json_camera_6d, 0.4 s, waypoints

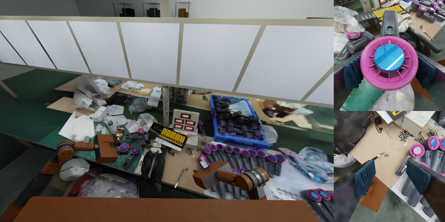R 183 328 627, -22 34 91, 90 -29 33, 50. L -259 230 693, 61 29 74, 51 57 -64, 57. Base. Camera 821, 0 -75 -66
{"right": {"position": [0.183, 0.328, 0.627], "rotation": [-0.382, -0.892, 0.243, 0.897, -0.295, 0.329], "gripper": 0.050}, "left": {"position": [-0.259, 0.230, 0.693], "rotation": [0.605, -0.771, -0.198, 0.512, 0.568, -0.644], "gripper": 0.057}, "base": [0.000, 0.000, 0.000]}

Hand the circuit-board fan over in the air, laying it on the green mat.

{"right": {"position": [0.214, 0.364, 0.636], "rotation": [-0.049, -0.951, 0.306, 0.998, -0.037, 0.045], "gripper": 0.045}, "left": {"position": [-0.330, 0.274, 0.739], "rotation": [0.438, -0.898, -0.048, 0.792, 0.410, -0.453], "gripper": 0.016}, "base": [0.000, 0.000, 0.000]}
